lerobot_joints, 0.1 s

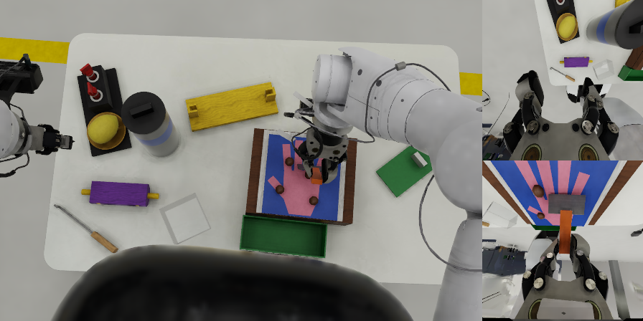R joints 20 -81 -61 -72 72 25 64, 349 -149 171, -48 3 -88, -1 -100 -2, 21. L joints -72 -54 98 -121 -56 11 -23, 344 357 291, 18 0 -98, 1 -100 0, 77. Camera 170 -9 1092, 20 2 -98, 8 -100 0
{"right_j1.pos": 20.2, "right_j2.pos": -80.8, "right_j3.pos": -61.2, "right_j4.pos": -72.0, "right_j5.pos": 72.1, "right_j6.pos": 24.9, "right_j7.pos": 63.7, "right_grip.pos": 17, "left_j1.pos": -72.1, "left_j2.pos": -54.2, "left_j3.pos": 97.8, "left_j4.pos": -121.1, "left_j5.pos": -56.2, "left_j6.pos": 10.9, "left_j7.pos": -23.5, "left_grip.pos": 63}

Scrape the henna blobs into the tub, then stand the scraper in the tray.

{"right_j1.pos": 20.2, "right_j2.pos": -80.8, "right_j3.pos": -61.2, "right_j4.pos": -72.3, "right_j5.pos": 72.1, "right_j6.pos": 25.0, "right_j7.pos": 63.5, "right_grip.pos": 0, "left_j1.pos": -72.1, "left_j2.pos": -54.2, "left_j3.pos": 97.8, "left_j4.pos": -121.1, "left_j5.pos": -56.2, "left_j6.pos": 10.9, "left_j7.pos": -23.5, "left_grip.pos": 64}
